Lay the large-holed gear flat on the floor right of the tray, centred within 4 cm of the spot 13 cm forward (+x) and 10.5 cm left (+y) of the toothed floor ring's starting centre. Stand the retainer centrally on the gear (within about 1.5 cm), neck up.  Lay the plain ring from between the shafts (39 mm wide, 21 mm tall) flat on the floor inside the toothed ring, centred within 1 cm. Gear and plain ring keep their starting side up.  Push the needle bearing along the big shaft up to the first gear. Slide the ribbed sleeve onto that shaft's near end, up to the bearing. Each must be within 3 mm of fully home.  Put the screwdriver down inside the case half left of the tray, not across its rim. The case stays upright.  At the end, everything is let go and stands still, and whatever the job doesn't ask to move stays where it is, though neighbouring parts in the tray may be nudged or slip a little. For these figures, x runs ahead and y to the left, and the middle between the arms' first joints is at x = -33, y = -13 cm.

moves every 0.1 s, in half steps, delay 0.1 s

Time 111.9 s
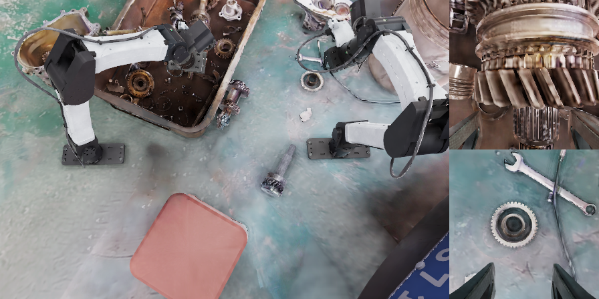C574 R582694373489595528593500535047 L470709386500591542599506489073

L464436504514512489495
L445460510518520490495
L442484504512518497494
L441504503509520504490
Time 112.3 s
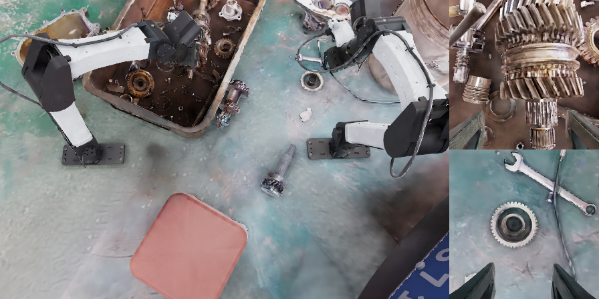C574 R582694373489595528593500535047 L466700388508586550599499486068

L453514502511524502490
L449514499509526502493
L454508498507524503500
L476504493502520502500
